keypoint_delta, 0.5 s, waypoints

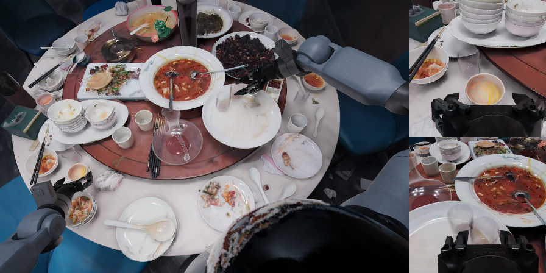R 126 683 604, -71 69 13, 17 0 98, 54. L -478 821 299, -20 66 72, 96 0 26, 94. Camera 886, 0 87 49, 100 0 0

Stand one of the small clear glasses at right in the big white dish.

R499517501499501483505503513 L496510512463500490537500510
